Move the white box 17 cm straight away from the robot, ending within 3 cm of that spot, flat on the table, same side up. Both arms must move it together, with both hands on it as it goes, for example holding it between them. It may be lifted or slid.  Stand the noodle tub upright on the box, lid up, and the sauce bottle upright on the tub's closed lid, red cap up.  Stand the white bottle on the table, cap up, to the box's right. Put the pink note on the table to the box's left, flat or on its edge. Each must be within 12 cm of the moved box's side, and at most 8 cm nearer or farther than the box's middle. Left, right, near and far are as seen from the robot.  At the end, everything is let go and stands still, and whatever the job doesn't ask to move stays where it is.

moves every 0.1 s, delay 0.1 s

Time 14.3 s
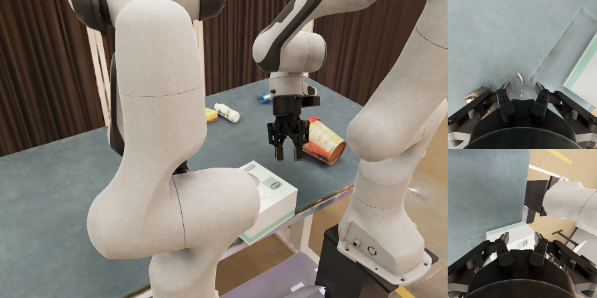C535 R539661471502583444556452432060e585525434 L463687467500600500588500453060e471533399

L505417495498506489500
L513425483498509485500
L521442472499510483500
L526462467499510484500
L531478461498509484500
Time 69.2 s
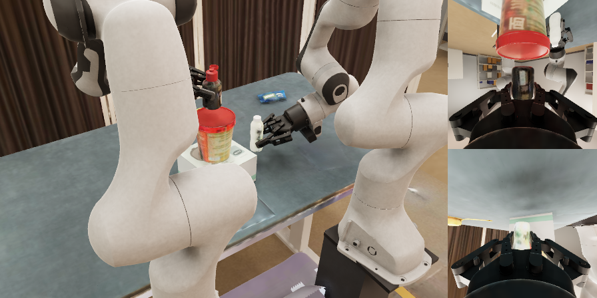C535 R521672511413541474528499404036e580539476 L491617488595521477524498597047e459540408

R508503486 L505496501
R508503486 L506496501
R508503486 L506496501
R507503488 L505496501
R506502491 L505496501
R503500496 L505496501
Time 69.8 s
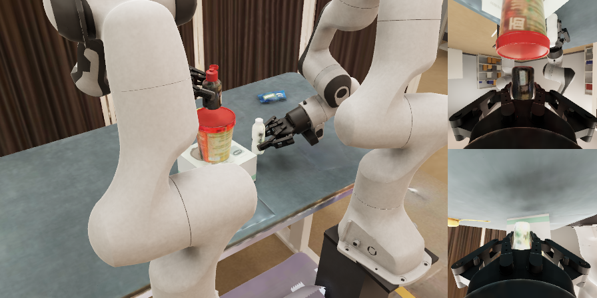C535 R522673509413541473529499404036e581539476 L491617488595521477524498597047e459540408

R501499499 L505496501
L505496501
L505496500
L503497498
L501497497
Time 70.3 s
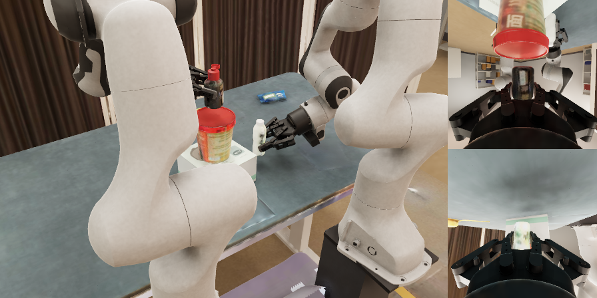C535 R522674508413541473529499404036e581539476 L493617489595521478523500597047e459540408

L499496497
L498496497
L498496497
L499496497
L499496497
L499496497
L499496498
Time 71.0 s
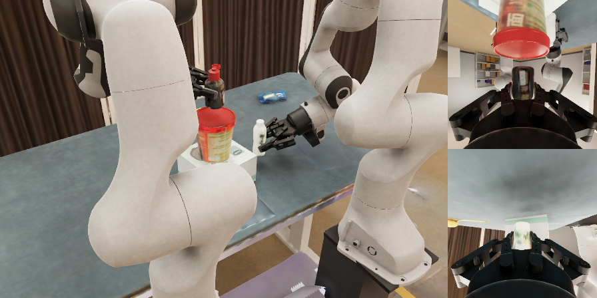C535 R523674508413541473529499404036e581539476 L493617488595521479522500598047e459539407

L500498498
hold
hold
hold
hold
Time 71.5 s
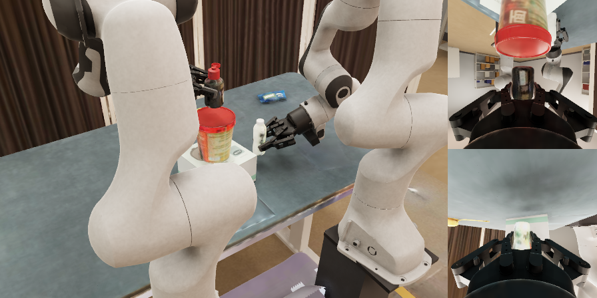C535 R523673508413541473529499404036e581539476 L493616488595521479521500598047e460538406

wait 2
R500508499 L500507500
R500514499 L500513500
R500519499 L500517499
R500522499 L500518499
R500524500 L499517500
R500525502 L499517501502502499490
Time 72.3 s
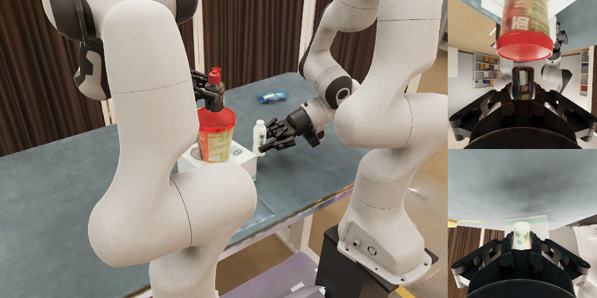C535 R523674507413540473529498404036e581540476 L493619487596522480520501598047e460539406

R500525504 L499517502502503498490
R500525505 L499517502502503498490
R500525505 L498518502502503499490
R500522505 L498516502502503499490
R500519505 L498513502502503499490
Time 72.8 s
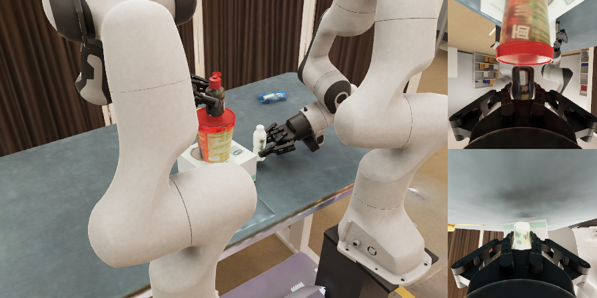C535 R523678507413540472530498405036e581542480 L493622487596521481520501598047e459539407

R499516505 L498510501502503499490
R500515505 L498509501502503499490
R499512504 L498508502502503500490
R499510503 L498508502502503500490
R499509503 L498508502502503500490
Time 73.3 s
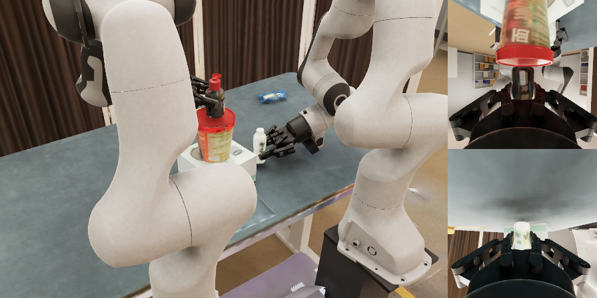C535 R523681507413540471530498405036e581544482 L493623487596521481520501598047e459540408

R499508504 L498508501501503499490
R499508504 L498508501501503499490
R499508504 L498508501
R499508503 L498507501
R499508503 L498506502
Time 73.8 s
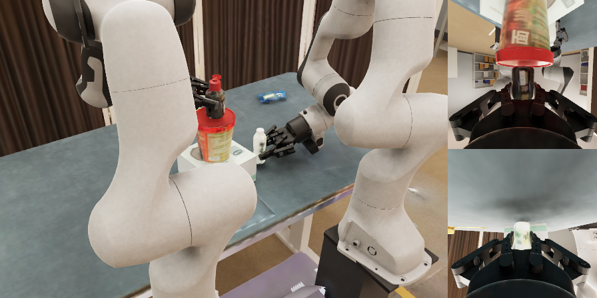C535 R523681507413541471530498405036e581544482 L493624487596521481520500598047e459540408

R498507503 L498505502
R498506503 L498503501
R498505503 L498502501
R498505502 L498502500
R499503501 L498502500
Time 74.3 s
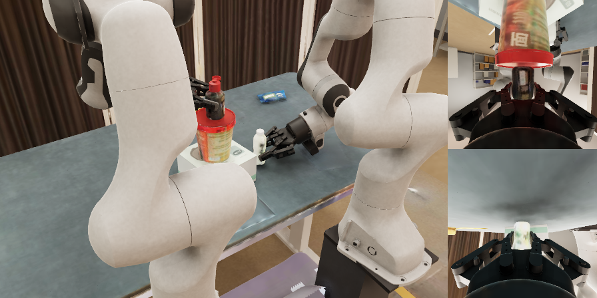C535 R523682508413541472530498404036e581545483 L493625487596520480520500598047e458541409

R499502501 L498502500
R499501501 L498502500
R499501501 L498502500
R499501501 L498502500
L498502499
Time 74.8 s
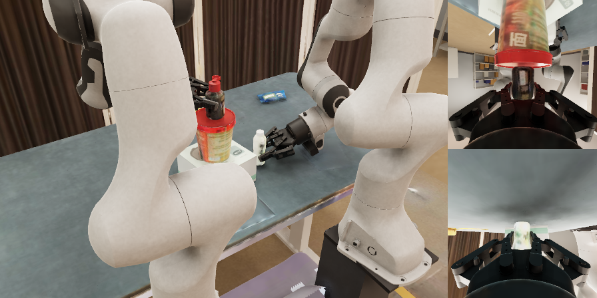C535 R523682508413541473529499404036e581545483 L493625488596520480521500598047e458541409

L499502499
L499502499
L500502499
L499502499
L499502499
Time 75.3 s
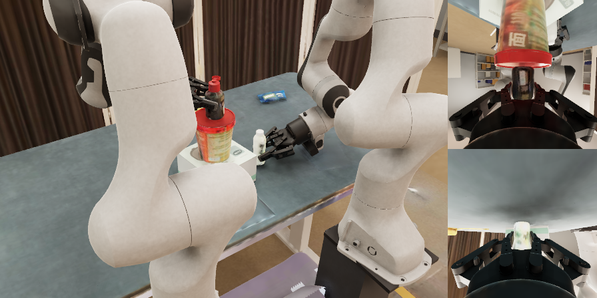C535 R523682508413541473529499404036e581545483 L493625487596520478522499597047e458542410

L499502499
R499501500500500500539 L499502500500499501538
R499501500500500500539 L499502500500499501538
R499501500500500500539 L499502500500499501538
R500501499500500500530 L499502500500499501532
R500500500500500500518 L499501500500499501520
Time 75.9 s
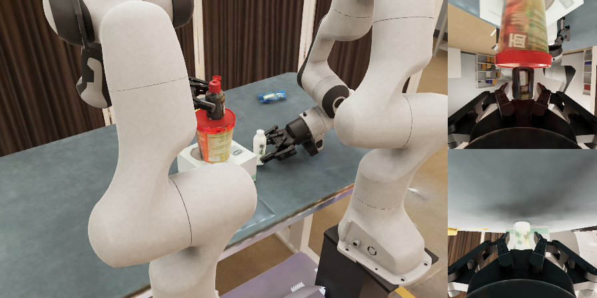C535 R523683508413541473529499404064e581545484 L493625487595520478523500597071e458542410

R500500500500500500505 L499501500500499501507
hold
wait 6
R511495503 L490497501
R522490506 L478494504
R532483509 L467490506
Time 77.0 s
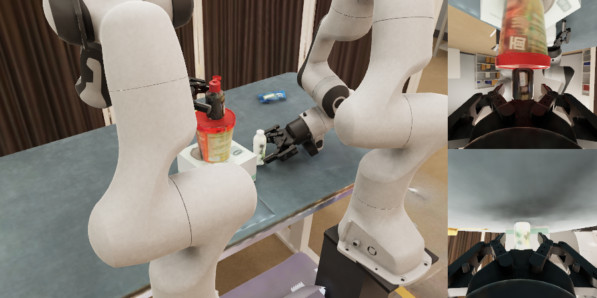C535 R523683509412541474528499404075e581545484 L491626488595521479522500598085e457542410

R537478509 L463487508
R534474507 L466487508
R529472504 L471488508
R524473501498498500500 L476490507498501497500
R519475499497498500500 L480491506498502497500
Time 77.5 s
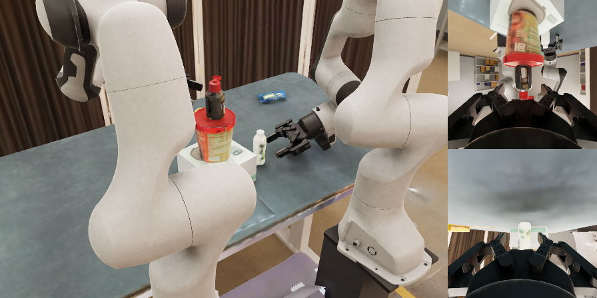C535 R533680513412541476527501404075e584544482 L480622490595523480521498598085e455543410

R516477498497498500500 L483492505498502498500
R515479497497498500500 L485493505497502498500
R514480496497498500500 L487493504497501498500
R514481496496498500500 L487493504497501498500
R514481496496498500500 L487493503498501498500
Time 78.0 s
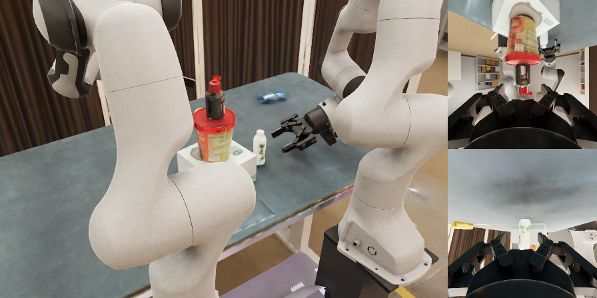C535 R537676515412541476528502404075e586542480 L476620491595523480521498598085e453544411

R514481496496498500500 L487493503498501498500
R511483496497498499500 L490494502498501498500
R509484495497499499500 L492495501497501498500
R507485494497498499500 L494496501497501498500
R507486493497498500500 L495496501497501498500
